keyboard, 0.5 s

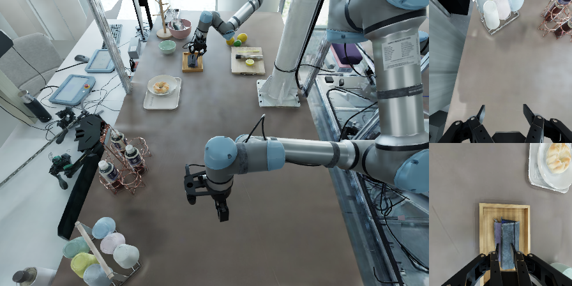R -146 957 1466, -31 95 -2, -95 -31 -5, 31. L 13 729 263, 0 100 -6, -21 6 98, 88. Camera 1006, 0 81 58, 100 0 0

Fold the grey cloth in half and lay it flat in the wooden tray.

R> d11 r72 w1 z33
